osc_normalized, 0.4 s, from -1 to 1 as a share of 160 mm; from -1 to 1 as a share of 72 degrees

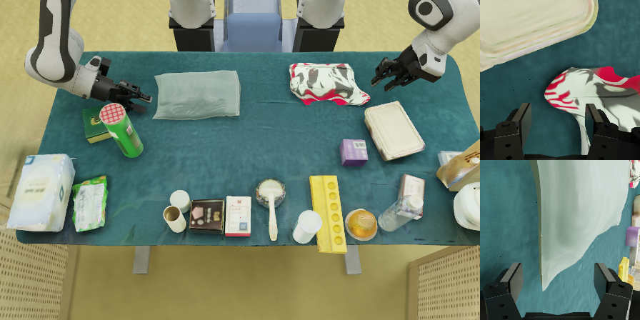R 453 -369 52, 8 86 -50, 4 50 87, 59. L 399 387 86, -1 -39 -92, -5 -92 39, 46. Camera 1098 -63 943, -45 0 -89, 0 100 0

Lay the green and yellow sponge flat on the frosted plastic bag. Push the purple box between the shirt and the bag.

[0.075, -0.273, 0.198, -0.242, -0.005, 0.097, -0.99, 0.406, -0.216, 0.116, 0.104, -0.039, -0.419, -0.99]
